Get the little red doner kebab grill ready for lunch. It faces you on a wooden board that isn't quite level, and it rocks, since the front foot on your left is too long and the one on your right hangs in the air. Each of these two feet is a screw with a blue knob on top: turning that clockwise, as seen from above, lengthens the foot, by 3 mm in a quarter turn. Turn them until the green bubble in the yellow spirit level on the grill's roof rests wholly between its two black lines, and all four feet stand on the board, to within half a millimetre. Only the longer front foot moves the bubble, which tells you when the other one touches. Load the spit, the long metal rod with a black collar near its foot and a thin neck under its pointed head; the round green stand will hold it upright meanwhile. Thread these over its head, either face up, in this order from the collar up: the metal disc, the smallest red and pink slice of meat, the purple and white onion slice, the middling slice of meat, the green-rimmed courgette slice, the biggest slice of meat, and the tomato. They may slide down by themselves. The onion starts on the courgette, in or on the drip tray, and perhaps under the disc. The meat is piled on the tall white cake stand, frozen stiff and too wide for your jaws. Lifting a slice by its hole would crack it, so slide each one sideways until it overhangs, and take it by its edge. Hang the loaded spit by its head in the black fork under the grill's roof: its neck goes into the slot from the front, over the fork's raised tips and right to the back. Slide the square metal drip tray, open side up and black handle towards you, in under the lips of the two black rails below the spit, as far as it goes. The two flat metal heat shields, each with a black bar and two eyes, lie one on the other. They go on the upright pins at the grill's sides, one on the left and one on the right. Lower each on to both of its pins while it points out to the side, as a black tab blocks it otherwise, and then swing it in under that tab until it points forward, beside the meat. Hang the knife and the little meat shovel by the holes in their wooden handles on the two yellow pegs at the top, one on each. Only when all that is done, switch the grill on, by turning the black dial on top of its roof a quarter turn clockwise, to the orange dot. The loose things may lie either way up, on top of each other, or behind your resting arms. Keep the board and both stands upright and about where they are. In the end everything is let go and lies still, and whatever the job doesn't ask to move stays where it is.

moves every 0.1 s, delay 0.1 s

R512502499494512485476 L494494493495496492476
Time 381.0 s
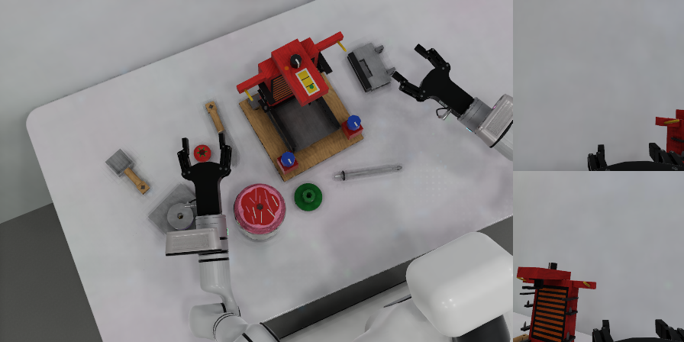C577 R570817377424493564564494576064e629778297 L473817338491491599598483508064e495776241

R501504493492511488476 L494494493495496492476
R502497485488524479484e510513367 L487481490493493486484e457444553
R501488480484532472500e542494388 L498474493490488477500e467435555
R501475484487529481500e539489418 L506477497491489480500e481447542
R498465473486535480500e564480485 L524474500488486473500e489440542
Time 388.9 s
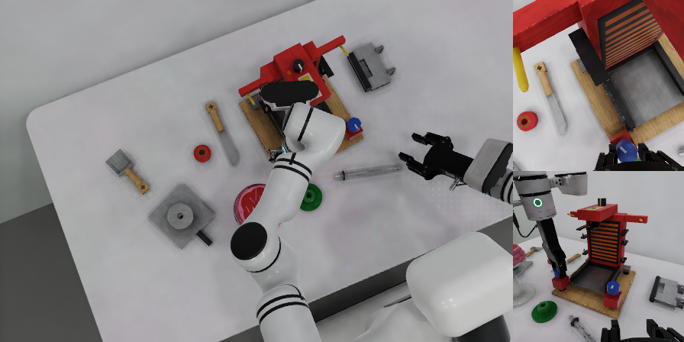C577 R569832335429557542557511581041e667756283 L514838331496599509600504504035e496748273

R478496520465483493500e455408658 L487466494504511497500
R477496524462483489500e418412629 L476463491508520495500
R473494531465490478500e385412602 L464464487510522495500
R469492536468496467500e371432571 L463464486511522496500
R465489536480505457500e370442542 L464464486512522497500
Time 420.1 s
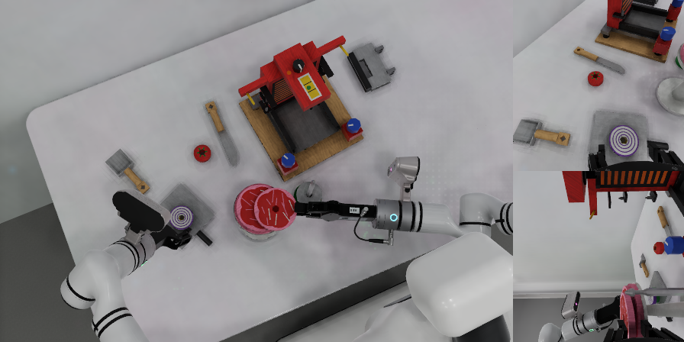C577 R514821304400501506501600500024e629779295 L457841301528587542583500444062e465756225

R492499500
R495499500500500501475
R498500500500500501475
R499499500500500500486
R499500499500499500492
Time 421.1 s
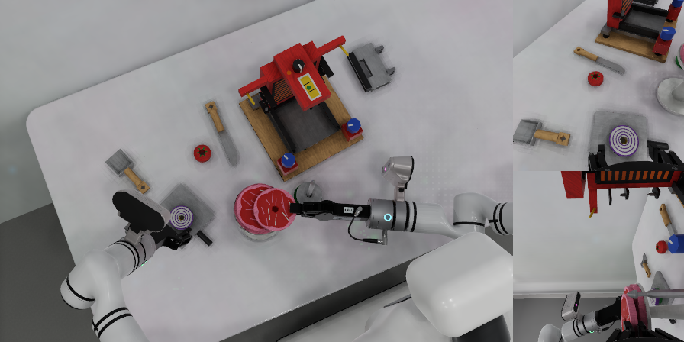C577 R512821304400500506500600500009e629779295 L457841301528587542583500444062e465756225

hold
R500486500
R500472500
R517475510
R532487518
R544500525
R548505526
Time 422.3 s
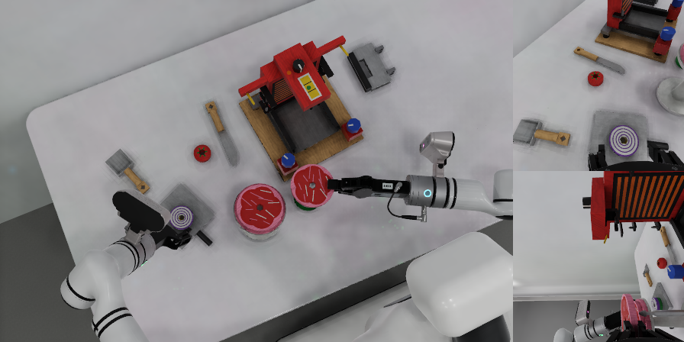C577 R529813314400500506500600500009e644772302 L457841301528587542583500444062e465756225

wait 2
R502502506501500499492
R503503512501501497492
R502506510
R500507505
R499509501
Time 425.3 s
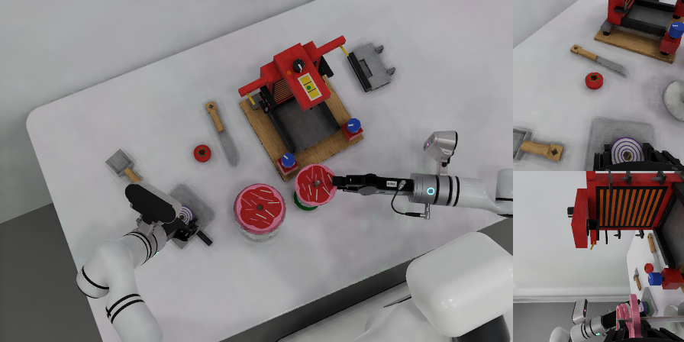C577 R534821317400502507502600501022e641775299 L461848306528587542583500445047e468759231

R507500499 L500500500500500500490
R508500498 L500500500500500500490
R509501498
R508501498
R507500499
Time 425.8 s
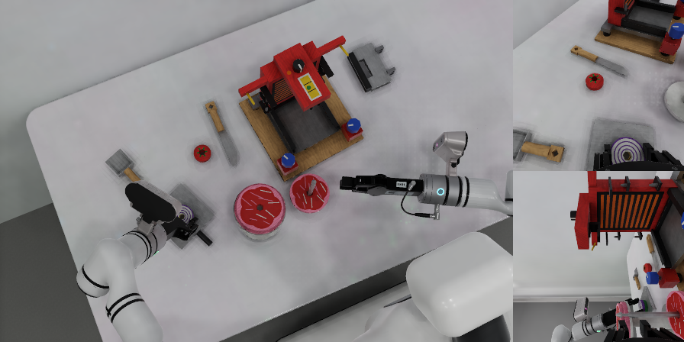C577 R538821317400502507502600501022e643774299 L461848306528587542583500445047e468759231

R508500499
R506500498
R503501498
hold
hold
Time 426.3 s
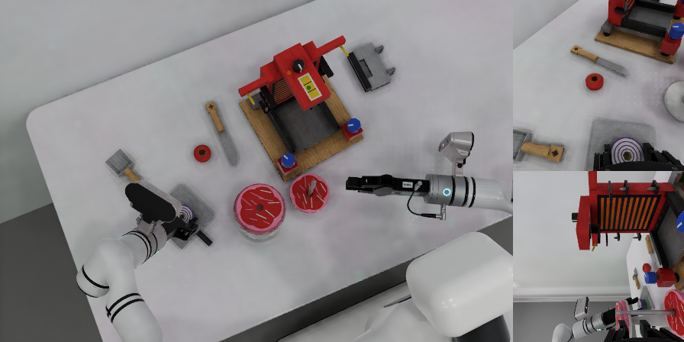C577 R540821317400502507502600501022e648772299 L461848306528587542583500445047e467758231

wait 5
R504499501517499489506 L501486500
R509497502534497479506 L503472500500501500490
R515494505538494475500 L512461500500505501490
R516497505538493474500 L521457499499508502490
R515495505537489474500 L528456501500510502490
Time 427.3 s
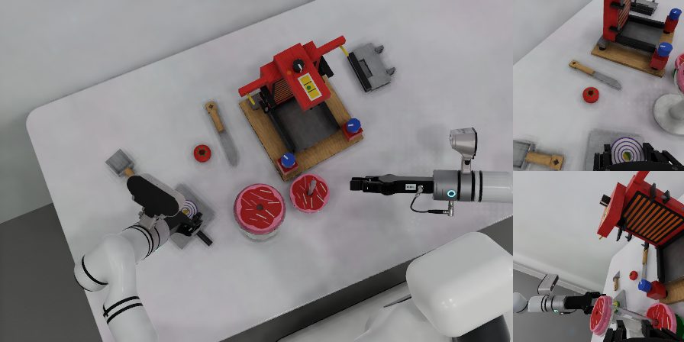C577 R543820317405531508530580552027e660761303 L467833307530586540581499441047e464755227

R515496504536486474500 L530459501500511502490
R514495505536481474500 L534462501499512501490
R513494504534479474500 L538463503500512501490
R512492505533475474500 L542466504500513501490
R511492505531472474500e461450553 L544469503500514500490
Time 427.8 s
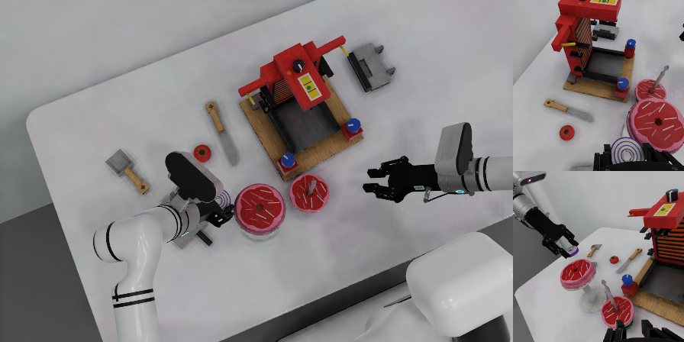C577 R551819317426567509528519594027e662744315 L485815308536587533568500427047e461749229

R505493507519483485500e475472528 L547474505501515500490
R500496501504496496500 L549478505501515500490
L552492505501515499490
L552503506501514499490
L541515508500509499490
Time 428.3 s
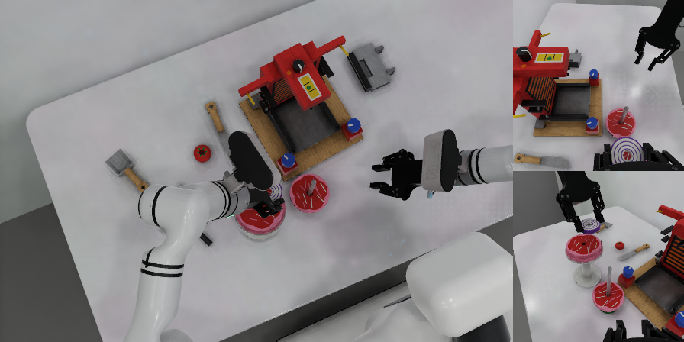C577 R552817319434574510515500599027e654734326 L507807310543587525550500413047e462747239

L530518512501504499490
L514513507
L506504503
hold
hold
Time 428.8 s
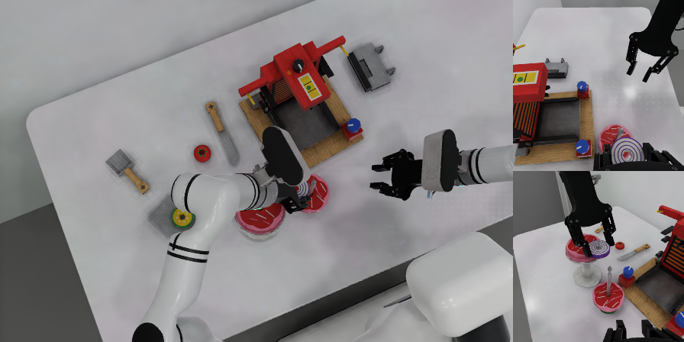C577 R552817319434574510515500599027e654734326 L517813313545586522544500410047e467751245

hold
L508501505
L517502509
L523502511
L521501510499500501490
L514501507
L506503503
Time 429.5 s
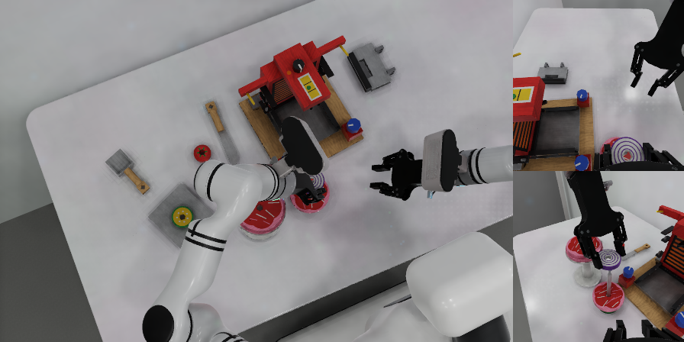C577 R552817319434574510515500599027e654734326 L526813317544587522545499411047e470752250

L501507500
L500509500
L500510500
L500509500
L500508499
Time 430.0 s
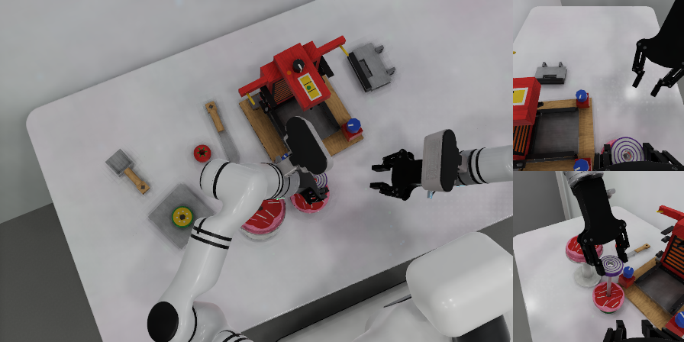C577 R552817319434574510515500599027e654734326 L526817317544587522545500411047e471753250

L500508500
L499508500
L500508500
L500505499
L500502499
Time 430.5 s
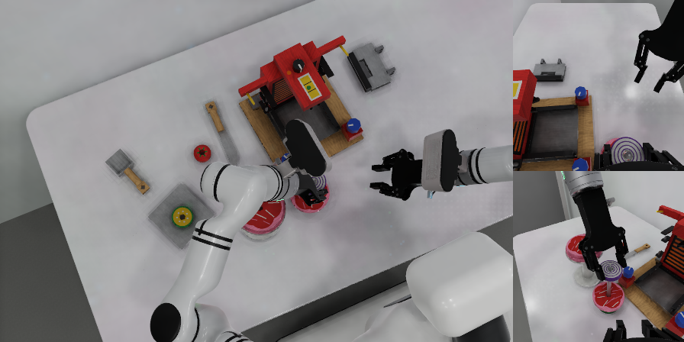C577 R552817319434574510515500599027e654734326 L526820317544587522545499411047e472755250

hold
hold
hold
L500500500501500500515
L500500500501500500515
L500500500500500500511
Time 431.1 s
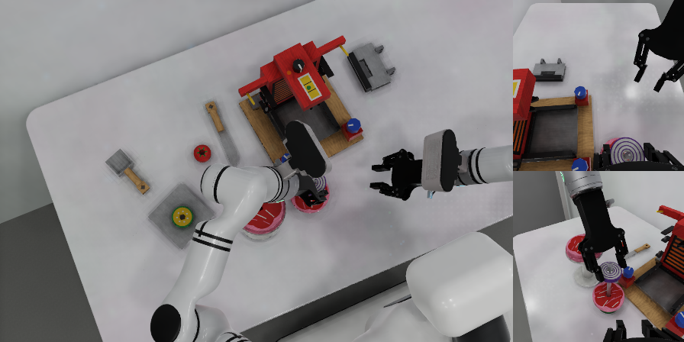C577 R552817319434574510515500599027e654734326 L526821317544587522545500411059e472755249

hold
hold
hold
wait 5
L498483499
L495466498
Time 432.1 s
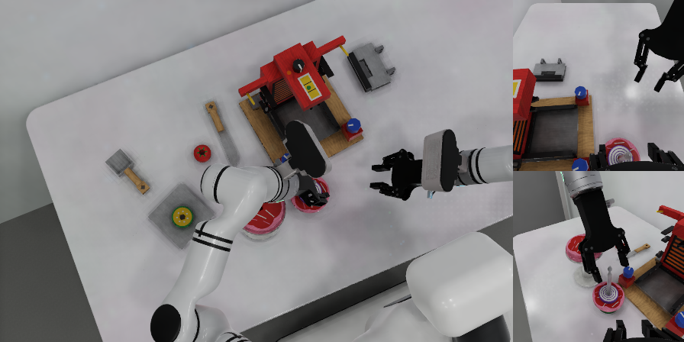C577 R552817319434574510515500599027e654734326 L526819316544587521545499411060e471754248

L475474494501497500500
L455492488500494501500
R481494495500499498500 L442504482499491501500
R463489490500498496500 L443505483499490501500
R449483484500496496500 L443508483499489501500
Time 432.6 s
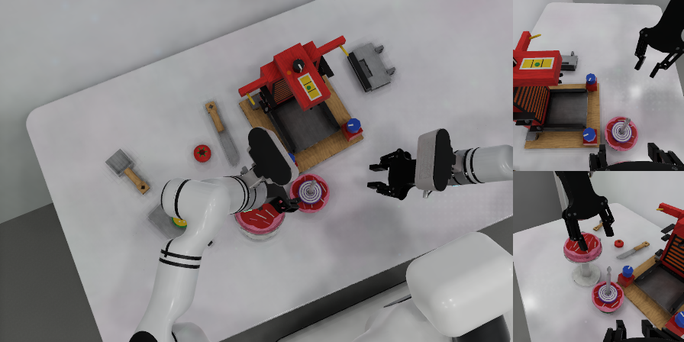C577 R548817318436577510515500599027e648734328 L509813312542587526552500414060e465750240

R449485484500496495500e435503516 L444508484500489500500
R448489484500496495500e435504508 L444513484500489500500
R449494481498497495500 L445518485499488500500
R450498482499496495500 L449525488499487500500
R450499483500496495500 L452530491500487500500
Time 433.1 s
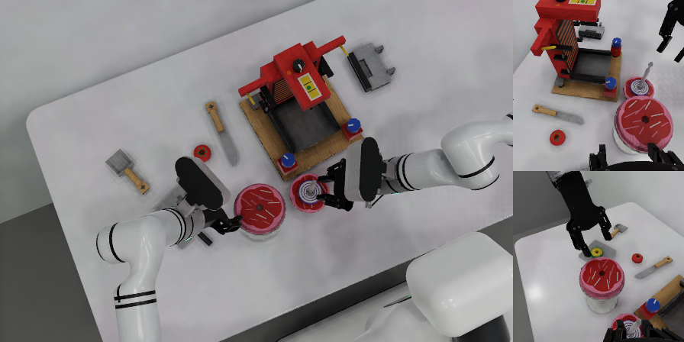C577 R524812311444583506510500599027e616734334 L482819305536587532566500425060e461750227

R450502483499497495500e443503484 L457537493500487499500
R450504482499497495500e446507478 L460542495500487499500
R471504486498499497500 L464544496501487499500
R490501492 L465544497501487499500
L480527498500492499500
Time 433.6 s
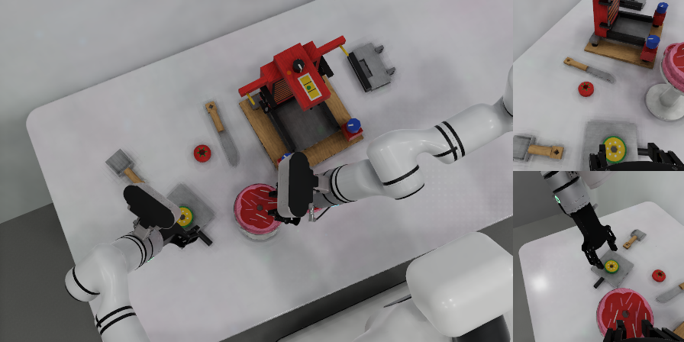C577 R505813305450587503506500600027e594734328 L458842301528587541582501443060e464755225

L496507502500497499500
L501498504
hold
hold
R485503500500499498500
R471506500500499496500
